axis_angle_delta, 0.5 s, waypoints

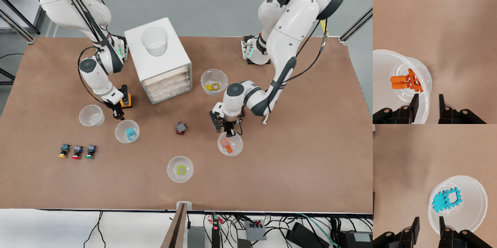R 498 -352 134, 26 7 -96, 93 26 27, 34. L 579 250 77, 26 8 -96, -93 -26 -27, 34. Camera 844 38 1050, -31 -2 -95, -1 100 -2

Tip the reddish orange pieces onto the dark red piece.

right position: 0.0 0.0 0.0; gripper: 3.4
left position: 0.6 -0.2 -0.6; rotation: -0.28 -0.90 0.34 0.6; gripper: 0.7
